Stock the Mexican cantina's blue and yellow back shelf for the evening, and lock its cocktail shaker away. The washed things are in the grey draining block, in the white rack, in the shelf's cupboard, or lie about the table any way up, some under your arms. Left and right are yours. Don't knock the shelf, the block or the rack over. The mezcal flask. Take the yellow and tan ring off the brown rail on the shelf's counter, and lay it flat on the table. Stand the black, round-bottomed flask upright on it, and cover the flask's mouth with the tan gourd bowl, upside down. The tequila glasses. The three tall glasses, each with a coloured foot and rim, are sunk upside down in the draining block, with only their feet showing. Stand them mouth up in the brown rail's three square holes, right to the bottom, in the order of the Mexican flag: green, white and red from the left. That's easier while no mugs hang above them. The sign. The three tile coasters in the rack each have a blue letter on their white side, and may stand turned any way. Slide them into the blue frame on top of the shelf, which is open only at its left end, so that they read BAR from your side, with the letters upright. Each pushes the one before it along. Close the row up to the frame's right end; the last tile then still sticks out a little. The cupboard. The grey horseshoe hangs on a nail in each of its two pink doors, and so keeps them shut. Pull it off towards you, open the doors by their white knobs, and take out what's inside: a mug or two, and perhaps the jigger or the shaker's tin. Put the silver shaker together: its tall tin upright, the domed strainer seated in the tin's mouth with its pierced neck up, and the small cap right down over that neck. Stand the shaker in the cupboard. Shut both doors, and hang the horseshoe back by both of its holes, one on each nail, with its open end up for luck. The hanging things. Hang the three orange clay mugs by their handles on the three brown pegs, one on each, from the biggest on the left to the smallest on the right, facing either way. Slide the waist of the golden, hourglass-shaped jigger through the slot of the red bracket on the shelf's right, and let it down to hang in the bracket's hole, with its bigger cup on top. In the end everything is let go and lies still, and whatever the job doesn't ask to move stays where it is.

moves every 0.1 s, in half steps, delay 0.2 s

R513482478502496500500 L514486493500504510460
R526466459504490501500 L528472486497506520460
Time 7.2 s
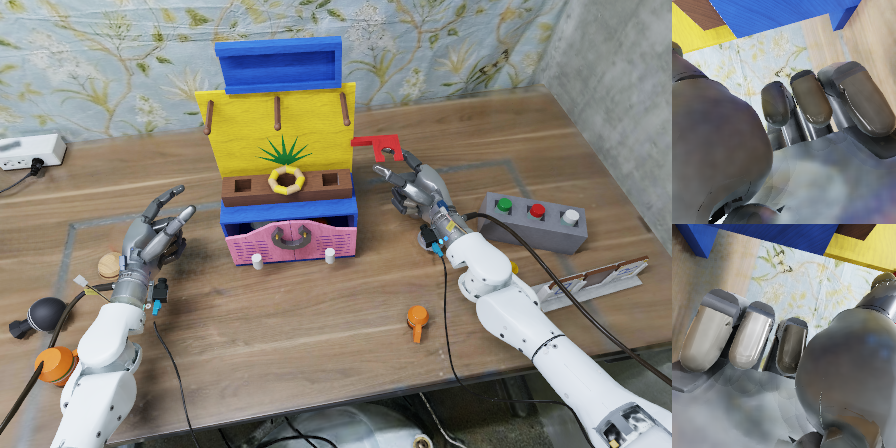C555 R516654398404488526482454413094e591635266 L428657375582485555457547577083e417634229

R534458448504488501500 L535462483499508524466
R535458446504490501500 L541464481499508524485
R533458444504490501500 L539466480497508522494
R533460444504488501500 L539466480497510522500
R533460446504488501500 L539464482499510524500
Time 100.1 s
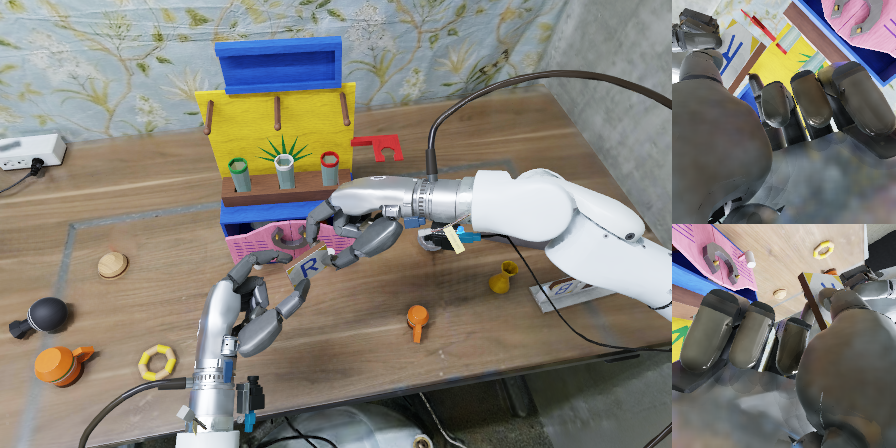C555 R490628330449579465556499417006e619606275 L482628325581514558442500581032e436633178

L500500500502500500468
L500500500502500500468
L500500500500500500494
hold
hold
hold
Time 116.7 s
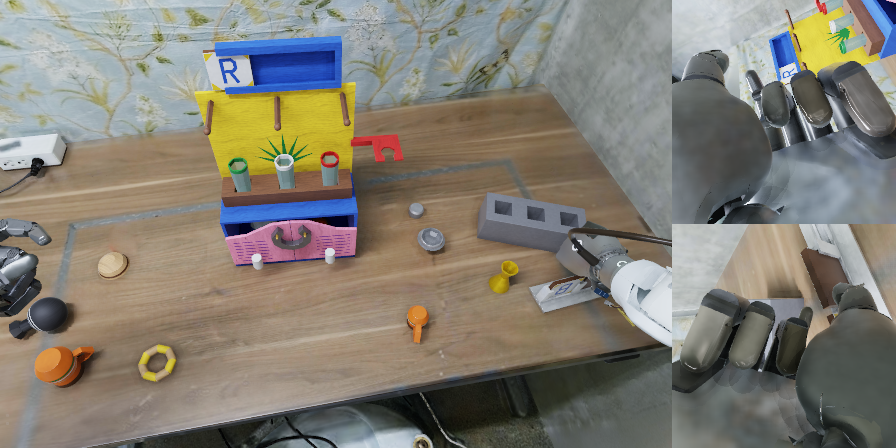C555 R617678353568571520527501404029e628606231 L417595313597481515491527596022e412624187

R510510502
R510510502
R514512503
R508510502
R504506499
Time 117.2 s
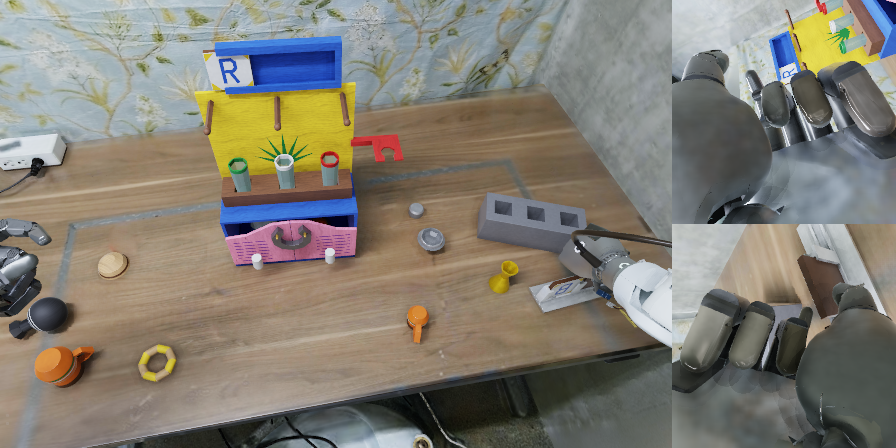C555 R619681354568571520527501404029e628607232 L417595313597481515491527596022e412624187

hold
hold
R502502500500500500469
R502502500500500500469
R502502498500500500493
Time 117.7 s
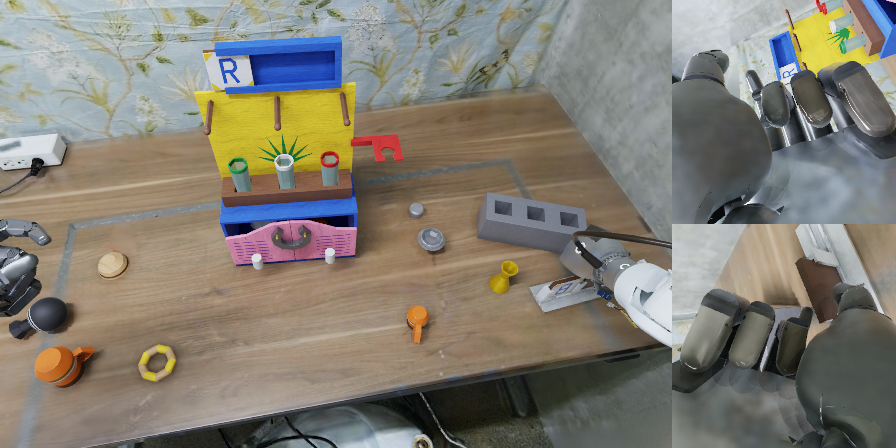C555 R619681354568571520527501404007e628607232 L417595313597481515491527596022e412624187

hold
hold
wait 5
R500476500 L524512510504512509509
R500450500 L549522519509522516509
R499426504 L557524528512526519505
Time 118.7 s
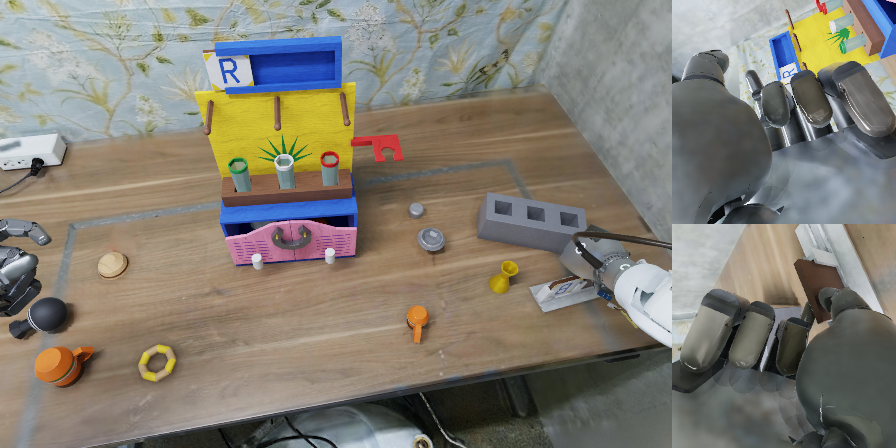C555 R619680353568571519527500404006e628606231 L418596313598483512493526596026e411625189

R499418506 L555524527512526519500
R499436506 L538516521507518514500
R479446495502490498496 L535514518506514512500
R458450478502480500496 L537516517507516514500
R449446472502476500496 L543518520509520514500
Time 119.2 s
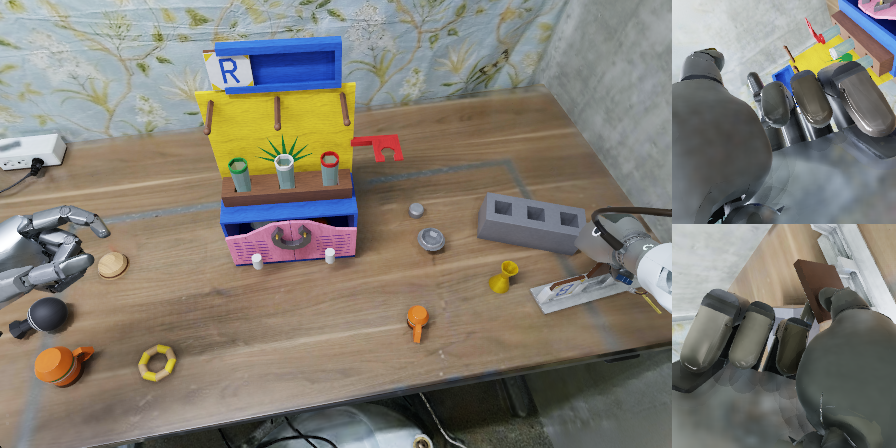C555 R619666353567571520529500404006e630602229 L429602318600497493507519598029e407625202

R451448470504474501496 L540516522509520514500
R449448472504474501496 L541518520509518514500
R448450468502474500496 L541516520509518514500
R465466482502482498496 L528510513504512509500
R467466482504484501496 L518504510503508505500
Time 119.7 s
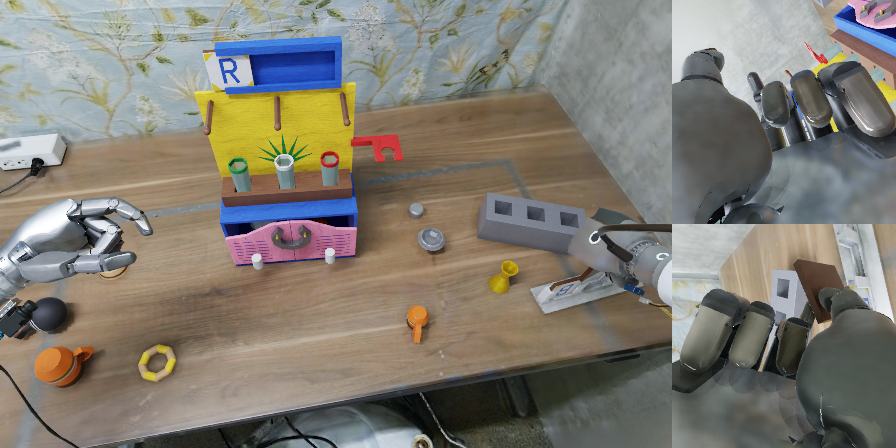C555 R606654345560572536549502413006e631598222 L439606322597510477521514597029e404625213

R457460474504478501496 L517508508505508507500
R446452469504474501496 L520508511505508507500e488488524
R466468480502484500496 L513504507503504505500e487486511
R468468480502482500496 L513506505503506505500
R457460474502478500496 L517508508503508507500
